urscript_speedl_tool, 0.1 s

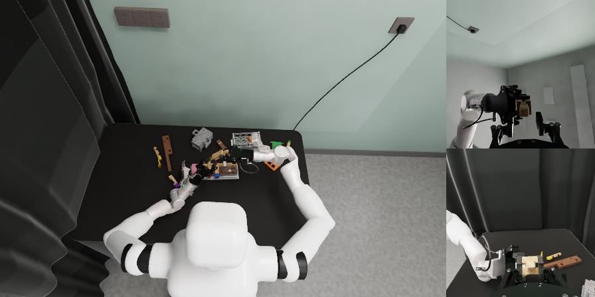R 24 1010 609, -100 0 4, 4 0 100, 22. L -26 1057 591, 64 -61 47, -70 -71 2, 36. Camera 1309, 2 85 53, 100 -3 0

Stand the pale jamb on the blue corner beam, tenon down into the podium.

speedl(in_tool([0.000, 0.000, 0.000, 0.00, 0.00, 0.00]), a=5) # right
rq_move(255) # right
speedl(in_tool([-0.005, -0.009, 0.077, 0.02, -0.02, -0.01]), a=5) # left
rq_move(122) # left
